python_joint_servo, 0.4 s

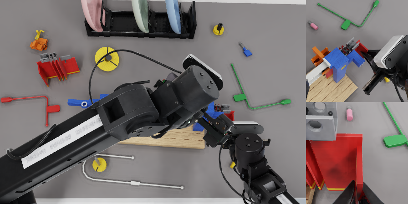R joints 21 45 14 0 16 12, 275 -255 91, 84 0 -54, 0 -100 0, 4. L joints -66 107 125 -64 -7 -17, 229 -123 323, 39 -57 -72, -73 -67 13, 85. Camera -5 9 853, 42 -4 -91, 0 -100 4
right.servo_j([0.368, 0.784, 0.239, 0.003, 0.283, 0.201])
right.gripper.move(0.004)
left.servo_j([-1.155, 1.866, 2.190, -1.115, -0.114, -0.295])
left.gripper.move(0.085)

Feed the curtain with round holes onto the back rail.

right.servo_j([0.440, 0.812, 0.252, -0.009, 0.383, 0.271])
right.gripper.move(0.000)
left.gripper.move(0.086)
